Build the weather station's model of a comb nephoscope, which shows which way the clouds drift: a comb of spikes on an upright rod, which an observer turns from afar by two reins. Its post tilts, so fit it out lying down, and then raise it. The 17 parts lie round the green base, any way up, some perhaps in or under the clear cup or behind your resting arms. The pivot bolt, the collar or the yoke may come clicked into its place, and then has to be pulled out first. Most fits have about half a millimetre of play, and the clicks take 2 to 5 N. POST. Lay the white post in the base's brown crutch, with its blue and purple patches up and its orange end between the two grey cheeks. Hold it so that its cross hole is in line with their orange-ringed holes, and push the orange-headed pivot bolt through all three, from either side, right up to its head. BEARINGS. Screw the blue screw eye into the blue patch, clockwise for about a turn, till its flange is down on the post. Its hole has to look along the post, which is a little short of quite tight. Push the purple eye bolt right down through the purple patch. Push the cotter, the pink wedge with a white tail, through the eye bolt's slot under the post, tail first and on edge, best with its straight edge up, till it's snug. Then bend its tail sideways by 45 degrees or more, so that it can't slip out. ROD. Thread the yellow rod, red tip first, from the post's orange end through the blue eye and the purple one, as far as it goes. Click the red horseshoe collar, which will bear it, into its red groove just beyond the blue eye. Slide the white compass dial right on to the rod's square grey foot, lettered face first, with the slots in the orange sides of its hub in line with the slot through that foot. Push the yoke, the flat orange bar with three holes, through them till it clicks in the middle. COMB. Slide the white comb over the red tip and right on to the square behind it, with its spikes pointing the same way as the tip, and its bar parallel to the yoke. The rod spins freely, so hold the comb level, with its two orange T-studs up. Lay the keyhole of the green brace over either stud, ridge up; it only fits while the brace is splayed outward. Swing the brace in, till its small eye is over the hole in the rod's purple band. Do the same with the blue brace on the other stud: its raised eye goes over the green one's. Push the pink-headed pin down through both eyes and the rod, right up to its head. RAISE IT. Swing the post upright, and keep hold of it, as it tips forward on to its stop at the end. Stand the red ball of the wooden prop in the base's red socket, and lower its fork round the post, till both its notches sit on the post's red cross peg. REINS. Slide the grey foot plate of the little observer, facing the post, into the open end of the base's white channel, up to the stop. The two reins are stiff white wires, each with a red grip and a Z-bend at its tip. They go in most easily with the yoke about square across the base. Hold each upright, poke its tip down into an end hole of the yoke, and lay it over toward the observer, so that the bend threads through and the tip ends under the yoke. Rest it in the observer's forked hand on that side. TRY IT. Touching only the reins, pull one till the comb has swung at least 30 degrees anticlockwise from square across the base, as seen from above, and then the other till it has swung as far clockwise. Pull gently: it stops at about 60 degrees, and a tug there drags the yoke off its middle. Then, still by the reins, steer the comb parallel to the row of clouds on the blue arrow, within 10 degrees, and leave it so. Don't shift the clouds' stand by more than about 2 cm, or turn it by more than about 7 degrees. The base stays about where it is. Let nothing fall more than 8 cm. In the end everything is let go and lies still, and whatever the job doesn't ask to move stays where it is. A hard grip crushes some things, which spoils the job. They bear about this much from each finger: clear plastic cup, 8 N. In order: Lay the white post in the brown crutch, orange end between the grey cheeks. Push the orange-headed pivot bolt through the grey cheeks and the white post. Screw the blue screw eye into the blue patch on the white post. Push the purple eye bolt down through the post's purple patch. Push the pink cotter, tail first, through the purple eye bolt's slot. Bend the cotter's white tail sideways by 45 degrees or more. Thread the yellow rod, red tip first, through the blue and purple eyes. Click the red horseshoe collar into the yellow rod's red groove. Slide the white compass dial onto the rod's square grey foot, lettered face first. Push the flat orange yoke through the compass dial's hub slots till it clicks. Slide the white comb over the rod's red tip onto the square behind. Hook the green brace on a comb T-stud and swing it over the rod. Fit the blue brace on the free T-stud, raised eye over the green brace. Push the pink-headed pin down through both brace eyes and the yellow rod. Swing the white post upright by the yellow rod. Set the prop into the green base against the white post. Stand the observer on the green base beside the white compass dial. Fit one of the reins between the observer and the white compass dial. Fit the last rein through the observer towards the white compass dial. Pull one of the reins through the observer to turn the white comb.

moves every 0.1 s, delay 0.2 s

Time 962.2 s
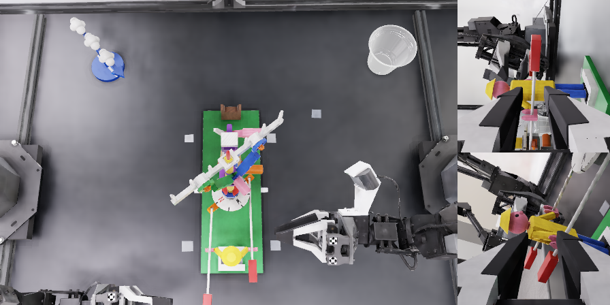C573 R516671262400504502505593536022 L472678241600497502503600499018

R498506483488498502500
R498506481487497502500
R499503486492498502500
R500503489494499501500
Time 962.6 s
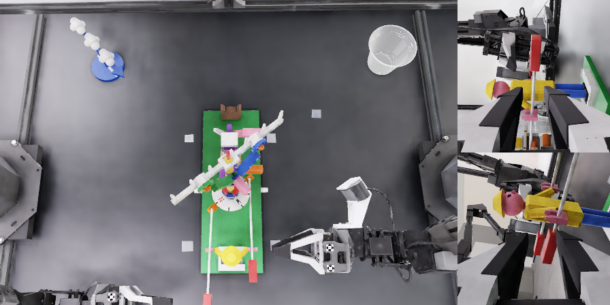C573 R515674256400503500503598520022 L472678241600497502503600499018

R500502489494498501500
R500502488493498501500
R499501489494498502500
R500501489494498502500
